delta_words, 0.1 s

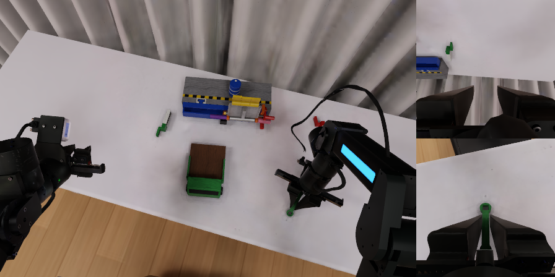R 229 735 118, -23 87 -43, -88 0 47, 9. L -276 562 212, 7 70 71, -100 0 10, 32. Camera 763, 0 92 39, 100 0 0

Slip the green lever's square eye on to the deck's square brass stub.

R up 6 away 1 tipaway 0 close 9 L right 5 away 1 cw 3 tipleft 1 close 9
